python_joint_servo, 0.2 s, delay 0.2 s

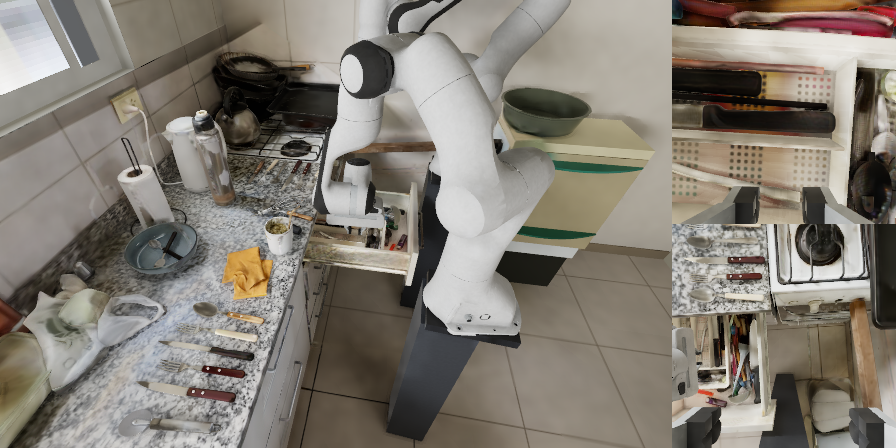R joints 18 -39 -18 -162 -14 123 56, 324 -306 293, 0 1 -100, 0 -100 -1, 75. L joints -40 50 1 -131 43 181 46, 300 -12 -104, 0 1 -100, -99 -11 0, 25. Camera 169 837 694, 17 -73 -67, -97 -23 0
right.servo_j([0.307, -0.689, -0.318, -2.824, -0.237, 2.151, 0.970])
right.gripper.move(0.075)
left.servo_j([-0.698, 0.868, 0.017, -2.290, 0.750, 3.159, 0.811])
left.gripper.move(0.025)

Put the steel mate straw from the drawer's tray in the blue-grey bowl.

right.gripper.move(0.078)
left.servo_j([-0.701, 0.841, 0.009, -2.315, 0.564, 3.155, 0.603])
left.gripper.move(0.021)
